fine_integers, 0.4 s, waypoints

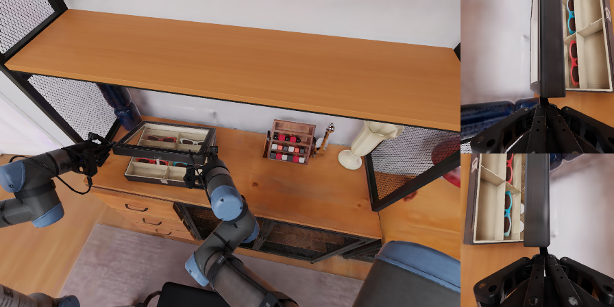R 624 82 167, 75 38 -54, 57 4 82, 0. L 599 445 170, 79 -28 -55, -58 -5 -81, 0. Camera 217 -73 855, 52 10 -85, 19 -98 0
62436,8196,16695,15090,19282,12050,38,59860,44458,17016,-16229,18014,-11582,29

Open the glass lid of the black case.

62436,8196,19695,15128,19318,12162,25,59956,43967,20016,-16302,18012,-11663,3
